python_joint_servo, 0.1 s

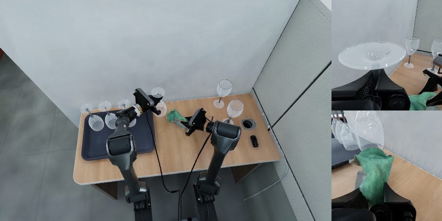R joints -28 114 -42 -87 -62 27, 372 -112 63, 58 71 -41, 77 -64 -1, 25. L joints 5 107 -62 80 -61 -50, 447 14 210, 56 -81 -17, -82 -57 0, 8. Camera -173 26 1047, 54 -4 -84, -11 -99 -3
right.servo_j([-0.485, 1.985, -0.738, -1.522, -1.075, 0.476])
right.gripper.move(0.025)
left.servo_j([0.083, 1.860, -1.074, 1.390, -1.072, -0.876])
left.gripper.move(0.008)

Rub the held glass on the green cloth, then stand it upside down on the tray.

right.servo_j([-0.403, 1.944, -0.668, -1.343, -0.908, 0.442])
right.gripper.move(0.000)
left.servo_j([0.136, 1.645, -0.837, 1.171, -1.058, -0.747])
left.gripper.move(0.000)
